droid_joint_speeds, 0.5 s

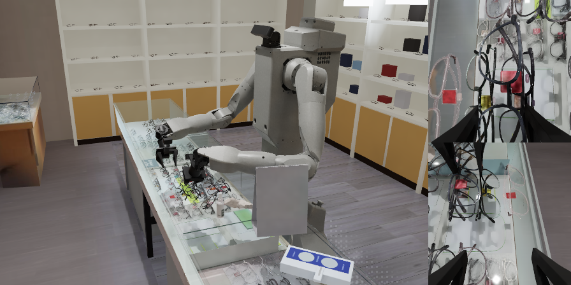R joints -26 -26 30 78 -1 -12 73, 610 -57 101, 0 82 -57, 100 1 1, 63. L joints 19 34 -32 -95 -17 25 71, 551 111 70, 10 -55 -83, -99 -4 -9, 44. Camera 990 1709 877, -31 -89 -34, -94 33 0

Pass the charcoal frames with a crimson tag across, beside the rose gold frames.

[0.00, 0.03, 0.03, -0.02, 0.01, 0.01, -0.03, 0.30, 0.23, -0.19, -0.13, 0.27, -0.04, 0.03, 0.11, 0.56]
